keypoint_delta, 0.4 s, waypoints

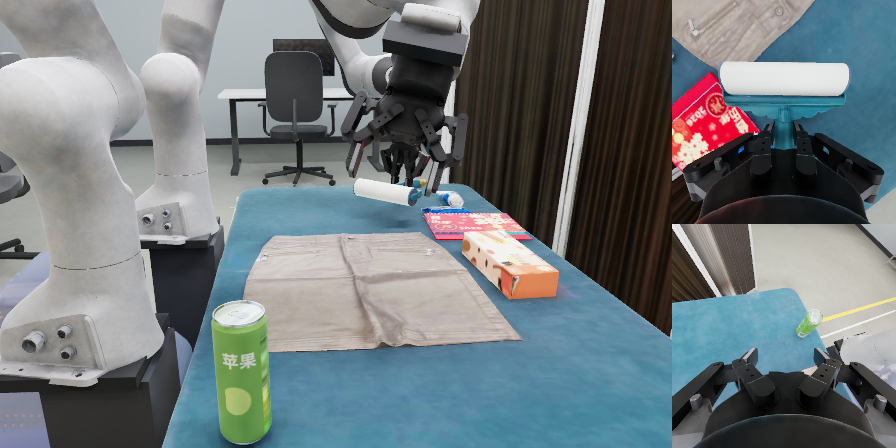R 64 147 608, -30 81 -51, -95 -18 26, 85. L 165 327 1300, -8 99 -11, -78 0 62, 27. Camera 408, 0 31 95, 100 0 0

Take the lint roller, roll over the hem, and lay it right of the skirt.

R490497496503504507503505505 L496496498522499484480500517
